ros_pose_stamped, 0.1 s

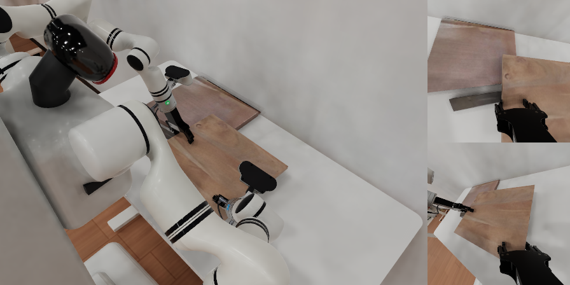R 261 -219 76, 34 50 -80, 27 -86 -42, 59. L 367 69 86, 22 -17 -96, -1 -98 18, 59. Camera -174 -562 894, 52 47 -71, 68 -73 1
right_pose: {position: {x: 0.2605, y: -0.2187, z: 0.0764}, orientation: {x: -0.943, y: -0.090, z: -0.206, w: 0.245}}
right_gripper: {position: 0.0594}
left_pose: {position: {x: 0.3665, y: 0.0692, z: 0.0863}, orientation: {x: 0.990, y: 0.006, z: 0.110, w: 0.089}}
left_gripper: {position: 0.0594}

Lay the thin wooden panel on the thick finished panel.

right_pose: {position: {x: 0.2931, y: -0.1734, z: 0.0901}, orientation: {x: -0.932, y: -0.112, z: -0.221, w: 0.264}}
left_pose: {position: {x: 0.3831, y: 0.0682, z: 0.0951}, orientation: {x: 0.984, y: 0.013, z: 0.130, w: 0.123}}
